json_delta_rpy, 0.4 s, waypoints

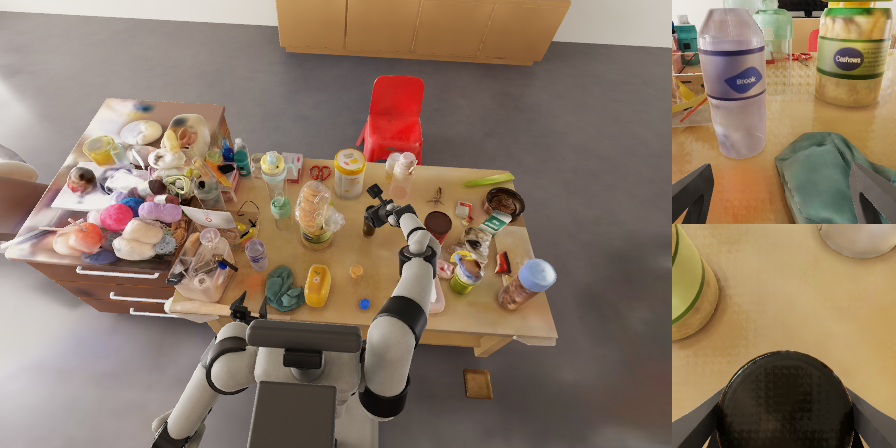R 620 -161 170, 46 45 -77, 67 -74 -4, 53. L 301 234 89, 99 -17 1, -17 -99 0, 72. Camera -165 -45 1263, 56 1 -83, 5 -100 2

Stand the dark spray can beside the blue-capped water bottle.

{"right": {"position": {"x": -29.0, "y": 3.6, "z": 63.5}, "rotation": {"roll": -0.5, "pitch": -1.7, "yaw": 1.5}, "grip": 0.13}, "left": {"position": {"x": 0.3, "y": 0.3, "z": 0.2}, "rotation": {"roll": 0.1, "pitch": 0.0, "yaw": 0.0}}}
